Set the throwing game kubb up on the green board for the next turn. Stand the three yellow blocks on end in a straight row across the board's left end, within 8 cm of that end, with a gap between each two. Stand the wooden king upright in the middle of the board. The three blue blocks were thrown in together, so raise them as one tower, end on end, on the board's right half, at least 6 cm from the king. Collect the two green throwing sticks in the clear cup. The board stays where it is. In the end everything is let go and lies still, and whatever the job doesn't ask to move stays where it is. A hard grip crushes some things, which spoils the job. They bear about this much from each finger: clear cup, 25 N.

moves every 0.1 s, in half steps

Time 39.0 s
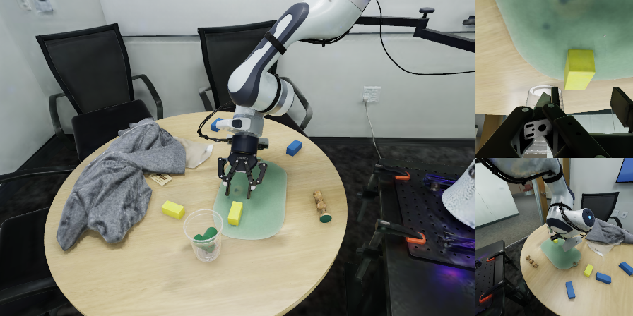C540 R496647384484571432597500477057e586514413

hold
hold
R499502496
hold
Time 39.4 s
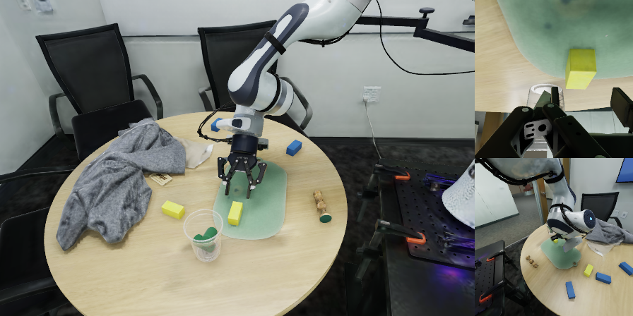C540 R496647384483570431597500477057e586515413

hold
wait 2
R498522493e492514500
R494562475e476542502
R492582468e469558503
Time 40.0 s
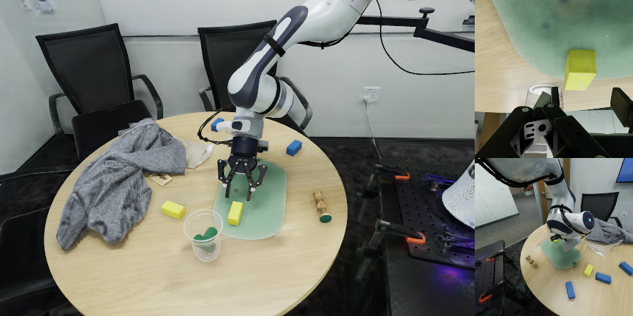C540 R496649382484570430597500477057e586517414

R490574473e470552502
R491554486
R492530503
R493514513507500501500
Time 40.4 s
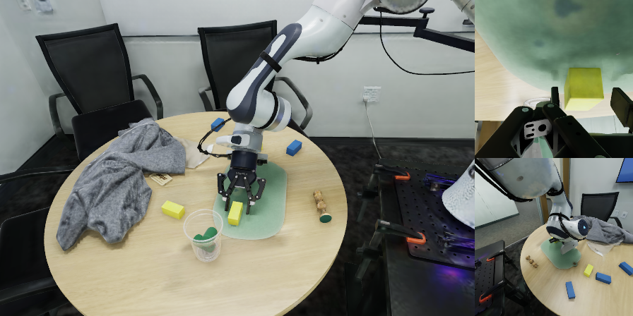C540 R495656378484569429597499477057e583522414

R495510514507500501500
R499510513507500501500
R503510508507500501500
R504508504
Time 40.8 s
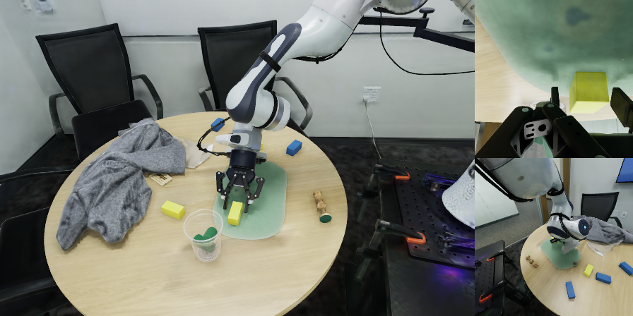C540 R494657380482570431597501476057e583523414

R506506500
R506504497
R507502498
R507500498
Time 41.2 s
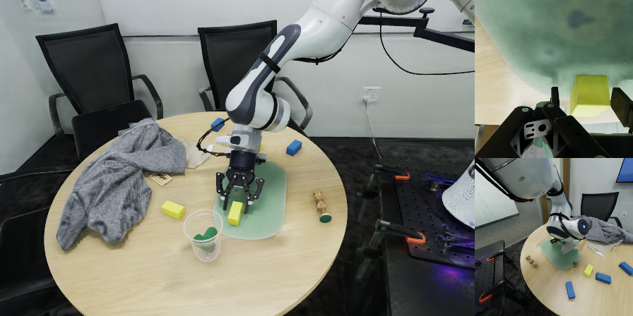C540 R494657380483571431597501476057e582523414

R507498498
R506498500
R504496501
R501496501
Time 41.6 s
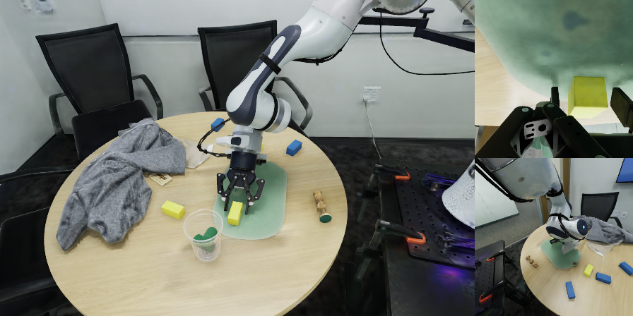C540 R494658379483571432597501477057e582523414

R501496501
R501496501
R501496501
R501496501
R501496501
R501496501
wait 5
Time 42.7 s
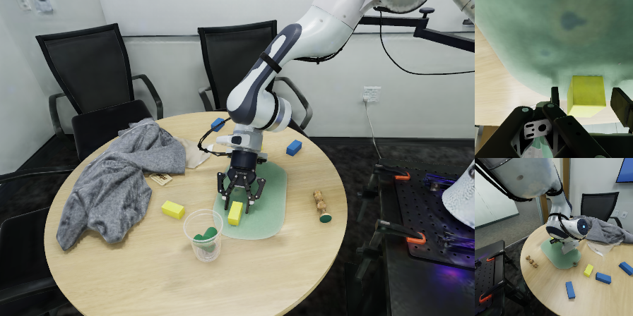C540 R495658380483571432597501476057e583522414

R500498497499500499460
R500498497499500499460
R500498497499500499460
R500498497499500499460
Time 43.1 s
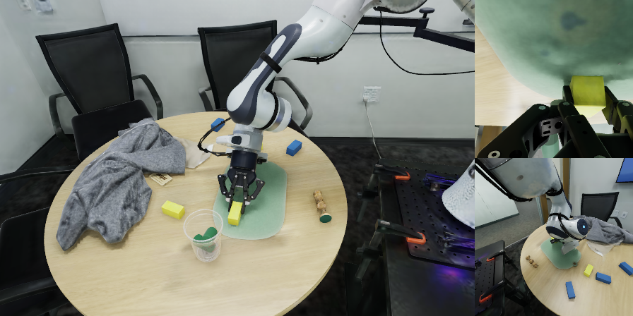C540 R495658380483571432597501476033e583522414

R500498497499500499467
R500498497499500499472
R500464497506500497472
R501430499513500496472
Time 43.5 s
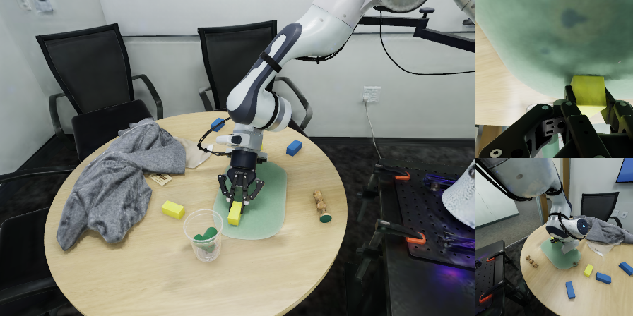C540 R495656380483571432597501477029e583520413

R510414496527500493490
R520412491541500490490
R531430488554502488490
R538448484558502486490
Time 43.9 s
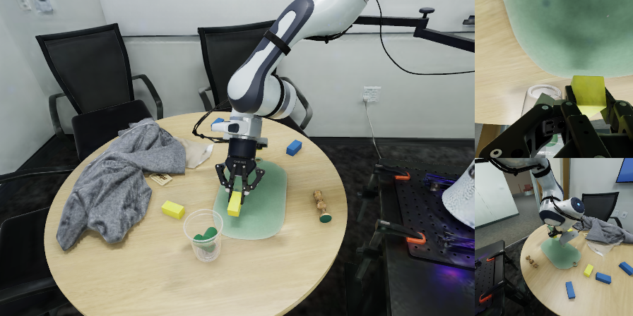C540 R496645378487582444598501478029e584507404

R541466490561502486490
R538476495559504488490
R533482501559504491490
R527482504558504492490
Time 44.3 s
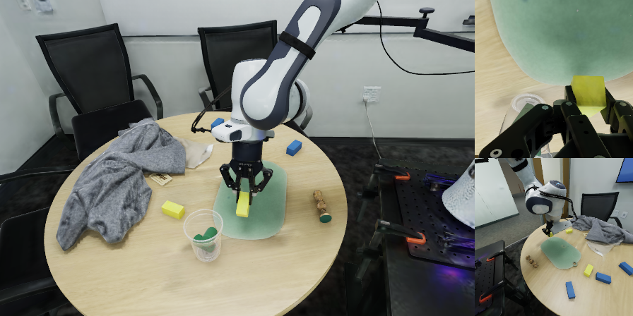C540 R501642375494595469598500480029e584495387

R524484504558504492490
R521482501556504494490
R518482498555504495490
R515484496555504498490
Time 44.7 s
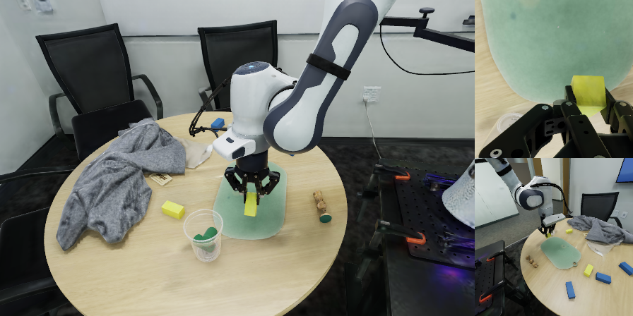C540 R506641375500600493598499480029e583490372

R513486493555504498490
R511488491552504498490
R513490490552504498490
R514490491552502495490
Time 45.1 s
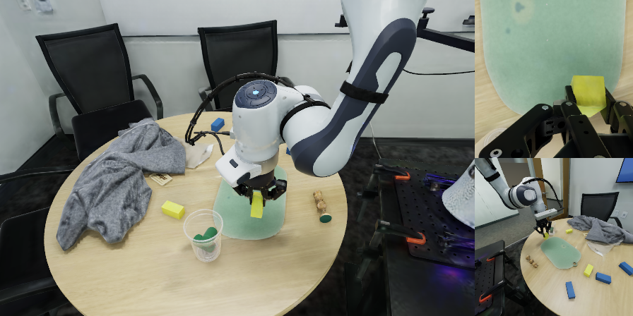C540 R510640373504597524598501481029e584489355

R513492493552502495490
R510498493552502495490
R507504493555502495490
R501510493555500495490
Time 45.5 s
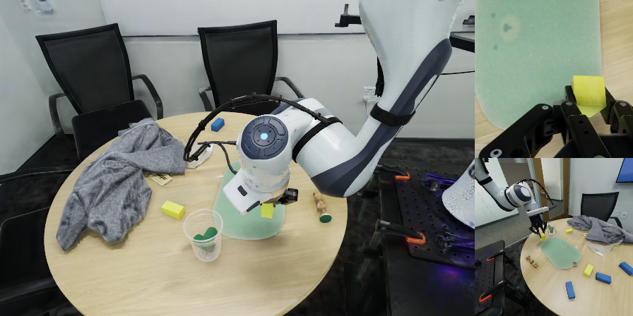C540 R516638372508589544598500481029e585489344

R493518493557500496490
R489524492557498496490
R479538496542498499490
R470546499528498502490
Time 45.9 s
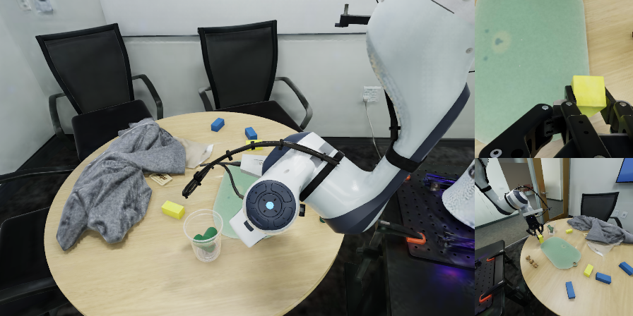C540 R520641370512574566598500482029e583497332

R465548505516500504490
R465540508510500504490
R465532505506500506490
R467528499504500507490
